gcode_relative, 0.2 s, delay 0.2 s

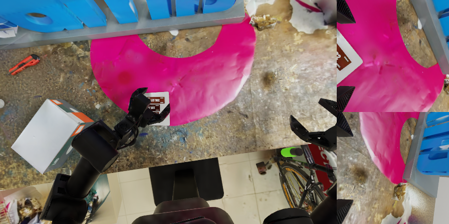R 263 -450 159, 76 30 -58, 36 -93 0, 103. L 383 26 46, 49 -50 -71, -71 -70 1, 103. Camera 297 -47 852, 2 6 -100, -15 -99 -6

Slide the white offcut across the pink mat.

T2 G91 G1 X2.7 Y-2.3 Z-3.8
